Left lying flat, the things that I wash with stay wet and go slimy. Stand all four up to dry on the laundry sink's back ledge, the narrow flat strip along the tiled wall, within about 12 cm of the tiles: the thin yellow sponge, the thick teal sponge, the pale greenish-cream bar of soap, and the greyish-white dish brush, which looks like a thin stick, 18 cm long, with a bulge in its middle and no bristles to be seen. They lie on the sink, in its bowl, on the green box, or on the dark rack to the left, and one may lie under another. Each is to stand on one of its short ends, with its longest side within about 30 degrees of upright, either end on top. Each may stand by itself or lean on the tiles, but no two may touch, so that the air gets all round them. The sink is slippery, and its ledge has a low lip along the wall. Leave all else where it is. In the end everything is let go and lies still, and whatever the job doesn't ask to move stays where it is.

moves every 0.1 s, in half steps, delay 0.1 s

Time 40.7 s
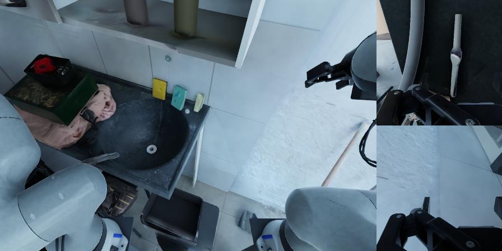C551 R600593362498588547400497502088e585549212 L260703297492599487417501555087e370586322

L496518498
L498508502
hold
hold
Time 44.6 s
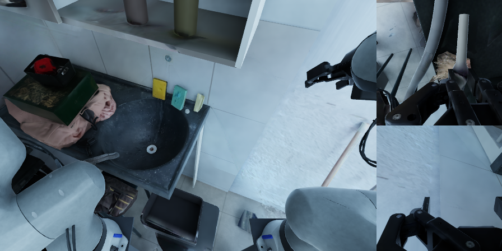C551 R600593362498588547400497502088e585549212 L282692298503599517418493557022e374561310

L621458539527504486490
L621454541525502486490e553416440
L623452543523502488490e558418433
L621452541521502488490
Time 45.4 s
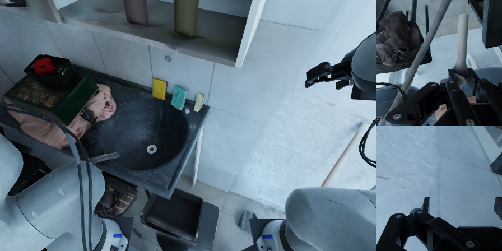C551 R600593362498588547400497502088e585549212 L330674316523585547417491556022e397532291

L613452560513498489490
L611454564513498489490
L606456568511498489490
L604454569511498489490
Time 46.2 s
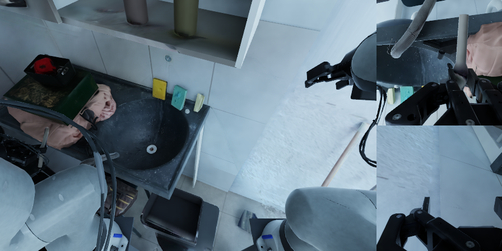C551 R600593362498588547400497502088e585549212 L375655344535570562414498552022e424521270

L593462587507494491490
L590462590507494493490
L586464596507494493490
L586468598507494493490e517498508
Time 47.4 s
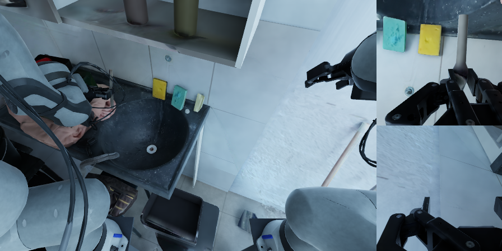C551 R600593362498588547400497502088e585549212 L424639408538552576409509540021e430522286

L543526624504492496490
L543536624504494496490
L536552620504494498490
L532558615506494499490
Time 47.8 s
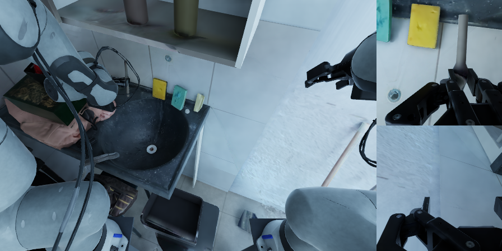C551 R600593362498588547400497502088e585549212 L434645433537548580407511536021e429529308

L527564599504496500490
L524564586
L518556566502498500490
L518550552e521548552
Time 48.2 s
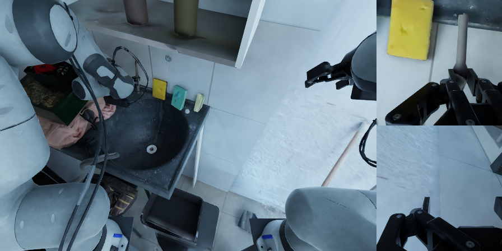C551 R600593362498588547400497502088e585549212 L439658452535546581407511534021e428542327

L511538533e525534534
L510526523
L503508512
L498502504
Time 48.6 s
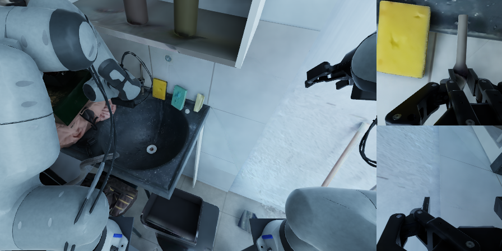C551 R600593362498588547400497502088e585549212 L442666458535545582407511534021e431549334

hold
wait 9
L502504502
L501510506500500502490
L501514506
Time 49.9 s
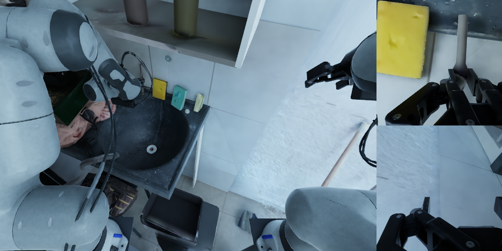C551 R600593362498588547400497502088e585549212 L442666458535545582406511534021e431549335

L501512506
L502508504
L502506502e520506504
L502510502e522506506
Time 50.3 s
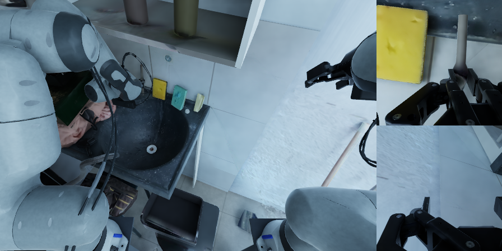C551 R600593362498588547400497502088e585549212 L442668459534546582406510534021e432551336

L504510502
L500508502
L500500500
L500500500
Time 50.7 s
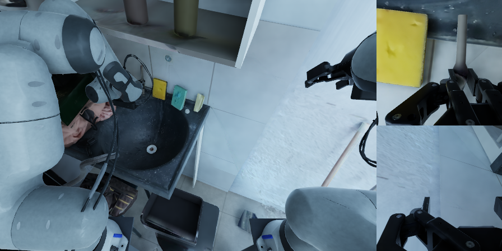C551 R600593362498588547400497502088e585549212 L442669459534546582406510534021e434551336

hold
hold
hold
L500500500500500500524
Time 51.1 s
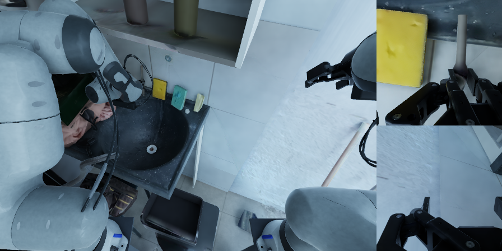C551 R600593362498588547400497502088e585549212 L442669459534546582406510534021e434551336

L500500500500500500524
L500500500500500500524
L500500500500500500517
L500500500500500500507
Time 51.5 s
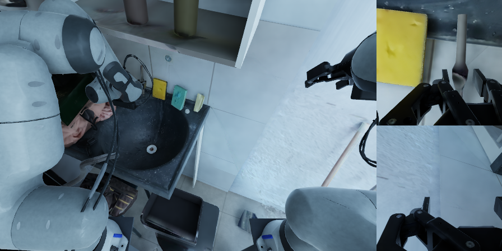C551 R600593362498588547400497502088e585549212 L442669459534546582406510534042e434551336

hold
hold
L493494483
L489490469498500502500
L479480448496500502500
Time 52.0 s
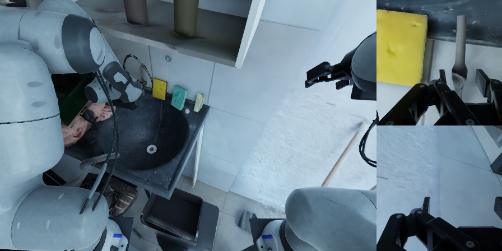C551 R600593362498588547400497502088e585549212 L441669457534546582406510533045e434550335

L475476438
L470474429496500502500
L472474429496502502500e500456452
L477478442e504464458
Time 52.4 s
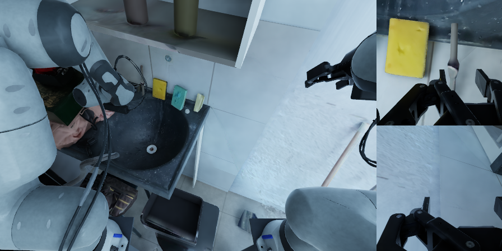C551 R600593362498588547400497502088e585549212 L435664444533549581406510533045e432542327

L484482452496500500500
L489490467
L490490475
L495496488
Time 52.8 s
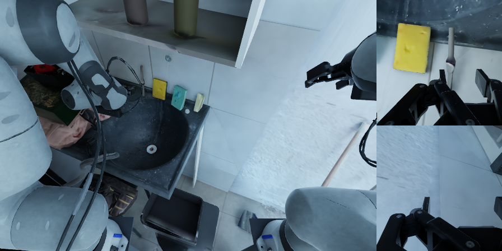C551 R600593362498588547400497502088e585549212 L432661436533551580406510533045e433536321

L498500496
hold
hold
hold
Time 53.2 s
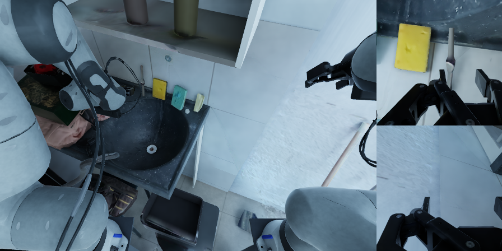C551 R600593362498588547400497502088e585549212 L432660435533551580406510533045e432535319

hold
hold
hold
hold
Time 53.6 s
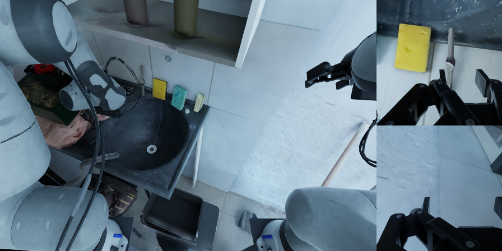C551 R600593362498588547400497502088e585549212 L432660435533551580406510533045e432535319

hold
hold
hold
hold
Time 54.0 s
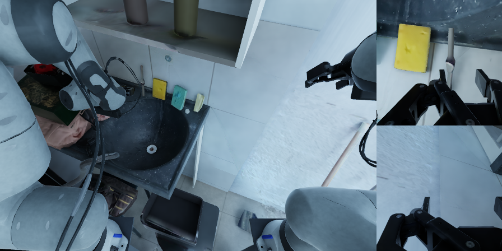C551 R600593362498588547400497502088e585549212 L432660435533551579406510533045e432536320

hold
hold
hold
hold
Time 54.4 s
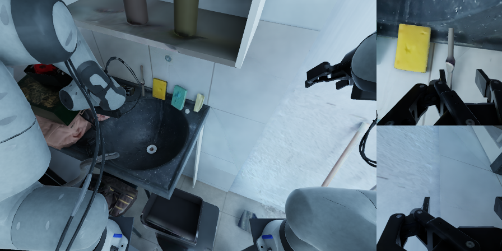C551 R600593362498588547400497502088e585549212 L432660435533551579406510533045e432536320

done
